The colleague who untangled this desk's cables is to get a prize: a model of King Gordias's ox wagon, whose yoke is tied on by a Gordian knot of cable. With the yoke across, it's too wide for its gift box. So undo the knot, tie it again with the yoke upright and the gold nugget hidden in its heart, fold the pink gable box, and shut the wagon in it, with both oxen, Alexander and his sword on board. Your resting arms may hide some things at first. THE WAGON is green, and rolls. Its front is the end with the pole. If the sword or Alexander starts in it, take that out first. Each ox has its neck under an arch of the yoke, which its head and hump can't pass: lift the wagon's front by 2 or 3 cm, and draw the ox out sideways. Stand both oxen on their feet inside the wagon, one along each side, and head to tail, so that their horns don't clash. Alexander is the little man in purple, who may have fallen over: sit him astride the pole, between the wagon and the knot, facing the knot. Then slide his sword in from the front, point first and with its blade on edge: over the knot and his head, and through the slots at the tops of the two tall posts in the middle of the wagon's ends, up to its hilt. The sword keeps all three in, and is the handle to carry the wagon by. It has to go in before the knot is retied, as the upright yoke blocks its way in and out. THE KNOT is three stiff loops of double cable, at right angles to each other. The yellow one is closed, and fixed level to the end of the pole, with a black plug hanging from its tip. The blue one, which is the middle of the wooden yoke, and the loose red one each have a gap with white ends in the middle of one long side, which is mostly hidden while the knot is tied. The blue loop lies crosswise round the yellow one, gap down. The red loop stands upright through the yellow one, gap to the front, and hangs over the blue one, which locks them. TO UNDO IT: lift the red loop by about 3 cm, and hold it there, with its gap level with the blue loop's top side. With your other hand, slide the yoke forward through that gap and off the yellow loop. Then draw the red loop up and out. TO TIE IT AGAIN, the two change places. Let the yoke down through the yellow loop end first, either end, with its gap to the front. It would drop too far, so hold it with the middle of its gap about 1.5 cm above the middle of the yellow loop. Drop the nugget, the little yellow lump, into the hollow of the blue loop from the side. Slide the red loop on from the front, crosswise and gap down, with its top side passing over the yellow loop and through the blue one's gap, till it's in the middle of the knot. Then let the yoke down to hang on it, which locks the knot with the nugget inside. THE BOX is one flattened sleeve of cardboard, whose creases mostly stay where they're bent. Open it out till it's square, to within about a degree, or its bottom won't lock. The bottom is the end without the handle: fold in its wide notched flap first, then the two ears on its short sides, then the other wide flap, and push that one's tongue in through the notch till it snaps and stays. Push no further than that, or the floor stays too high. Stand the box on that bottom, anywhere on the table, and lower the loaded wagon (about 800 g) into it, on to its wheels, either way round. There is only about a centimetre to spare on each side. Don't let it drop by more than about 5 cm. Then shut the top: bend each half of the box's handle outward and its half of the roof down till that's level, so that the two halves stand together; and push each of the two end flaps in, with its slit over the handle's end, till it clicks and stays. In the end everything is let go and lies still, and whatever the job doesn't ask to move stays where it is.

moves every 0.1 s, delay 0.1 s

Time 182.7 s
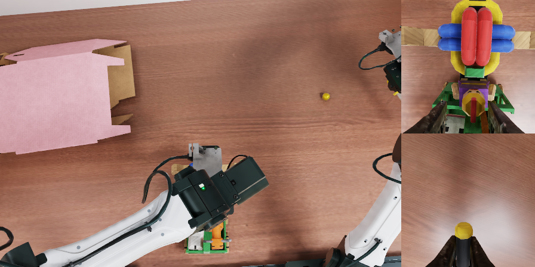C571 R614707351503600506591495541010 L501690286499595532600501502031

L505466504500500500500
L502478506495505497540
L499493508490511494540
R487498509504503503491 L495503505487516493540
R474496517509507506491 L496502501487519491526
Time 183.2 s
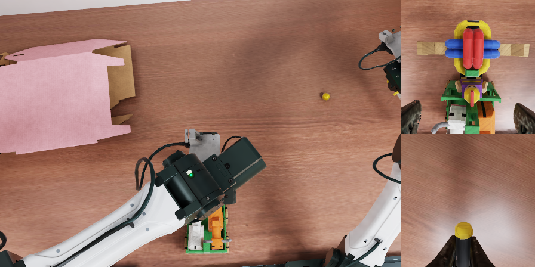C571 R614707351503600506591495541010 L499683288502596528600498499076

R469495520510508508491 L500501498490519490514
R458489521511508511491 L501501497491520489500
R452480526515509512491 L501501498492520488500
R454476524515509512491 L501500498492518489500
R451470522515509513491 L502498498494519488500
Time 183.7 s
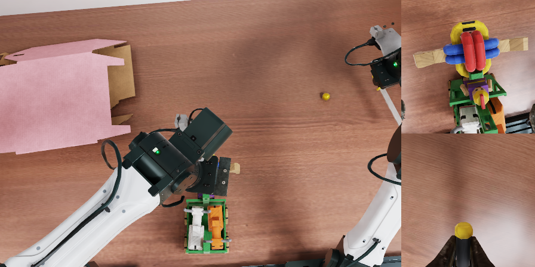C571 R606711357497599514595499531010 L496682291517597516598486483095

R450466523516509514491 L503497499496519486500
R452468520514508514491 L502496499497518486500
R449468518513507516491 L502494499499518485500
R447467516513507517491 L503492500500518484500
R449467514512506517491 L503492500501517485500
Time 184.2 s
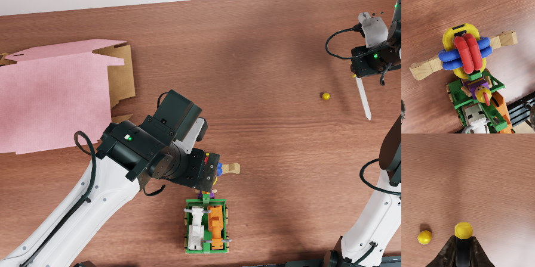C571 R590707365485594530598509519010 L493681293534594509589471466095

R447465512512506518491 L503491500502517484500
R446464510511505519491 L503492501504517484500
R447464507510505519491 L502492501504516484500
R445463505509504520491 L503498501506516484500
R444462503508503521491 L503504503507516483500
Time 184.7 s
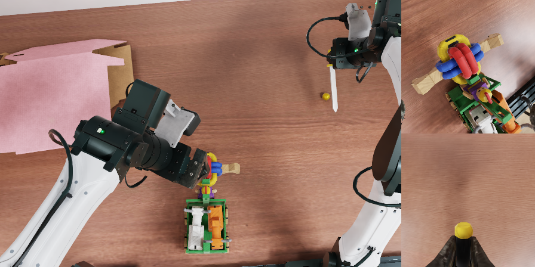C571 R576703369473587540596523514010 L491679296548587508579461453095

R446463502508502521491 L502507502507515484500
R445462499507501522491 L501509501508514485500
R445461495505501522491 L501509501509514484500
R446461493505500521491 L500508500509514485500
R446460491504499522491 L499507499510513485500
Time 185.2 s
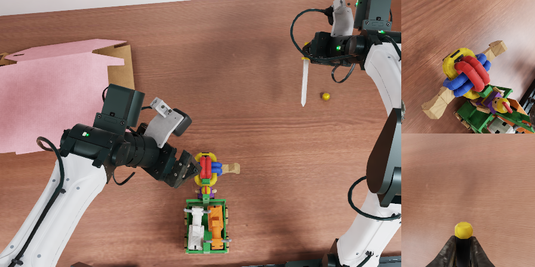C571 R557696371456576548589544511010 L489685300563577511565455438095

R445460488503498523491 L499506499512513485500
R448461486503498522491 L499505498512512485500
R447461482501496522491 L498503497513512485500
R448460479500495522491 L498503495514511485500
R450460479500495521491 L498502495514510486500
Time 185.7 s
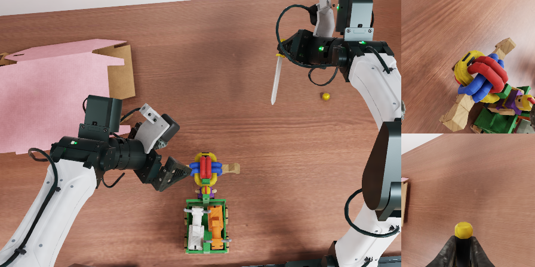C571 R543690368442565549578561511010 L485691302573567515554458427095

R450463476499494522491 L497501493514510486500
R449466473498493522491 L496500493515510486500
R454469472498493520491 L497499493515509487500
R455477469496492520491 L497498491516509488500
R456484466495491520491 L496497490517509488500
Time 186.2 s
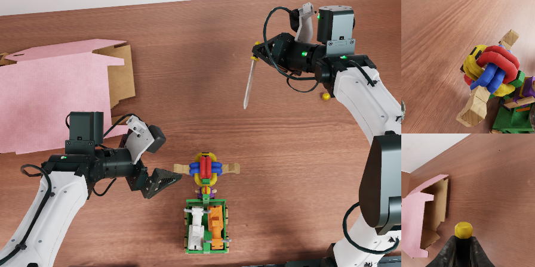C571 R526684362426550545560579512010 L481695301582554522543468416095

R459489466494490519491 L497496491516508488500
R460491461493489518491 L497496490518507488500
R461489459493488518491 L497496488518507488500
R463489458493488517491 L496496487516507489500
R466488455493487516491 L498494488515506490500
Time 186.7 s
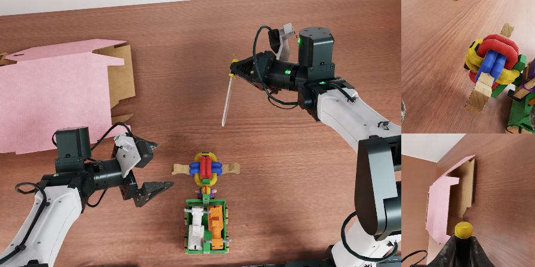C571 R515687352415538536544589511010 L478697299586542528538482409095

R468488452492487515491 L499493490515506490500
R471487453492487514491 L500493489512505491500
R477485463494489511491 L501492491509505492500
R482484467495490510491 L501492492507504493500
R485483469497490509491 L501492494507504493500
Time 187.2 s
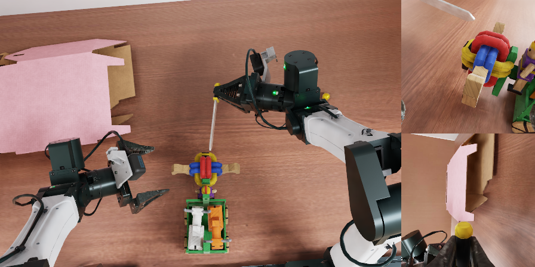C571 R506690340407528524530595505010 L476698297589534531535493407095

R485485468497490508491 L501493494507503493500
R486485471498490507491 L501494494506503494500
R487484475499492506491 L501494494503503494500
R489483478501492505491 L502494495503503494500
R489483479501493505491 L502494495502503494500
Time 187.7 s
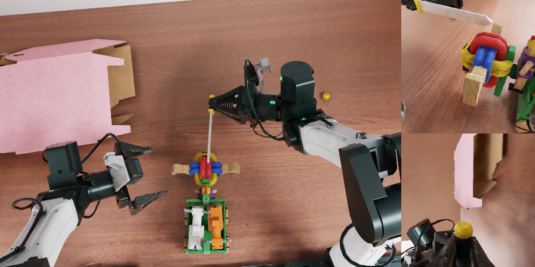C571 R503691333404523517524597500010 L476698297590530532534499406095

R489483479502493505491 L502494495501503495500
R489484479501493505491 L502494496500503495500
R490485479501493505491 L502494496500502495500
R491484482501493504491 L502494498501502495500
R492485484501494503491 L502494498501502495500
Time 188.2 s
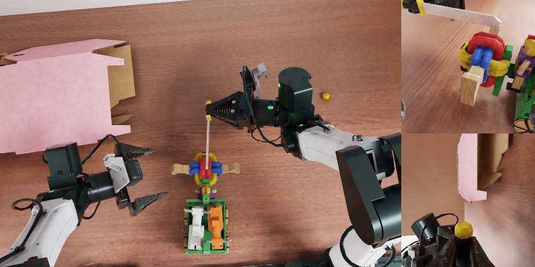C571 R501691329403521514521598499010 L476698296590530532534500406095

R493484487503494503491 L502494497500502495500
R494484487503495503491 L502494497500502495500
R494485487503495503491 L502494497500502495500
R494485488503495503491 L502494497500502495500
R494484489504495503491 L502494497500502495500
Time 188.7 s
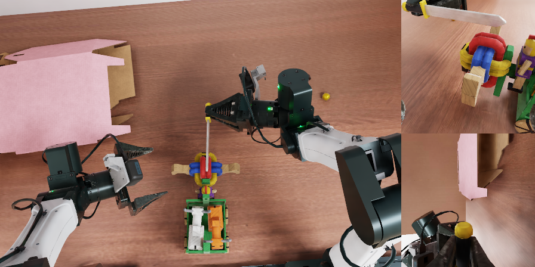C571 R501691329403521513520598498010 L476698296590530532534500406095

R493484489504495503491 L502494497500502495500
R494484489504495503491 L502494497500502495500
R494484489503495503491 L501495497500502495500
R494485489503495502491 L501497498500501496500
R494485489504495502491 L501499498
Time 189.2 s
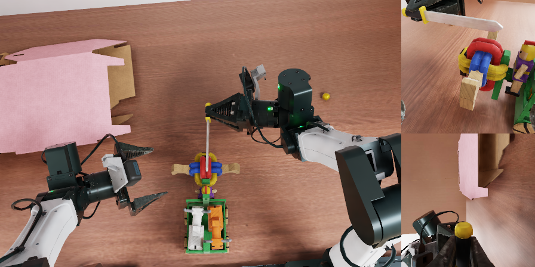C571 R501691329403520513520598498010 L476696296591526531533500405095

R494484489504495503491
R493483490505495503491 L501501498
R494484490504495503491
R494484489504495503491
R494484489504495503491
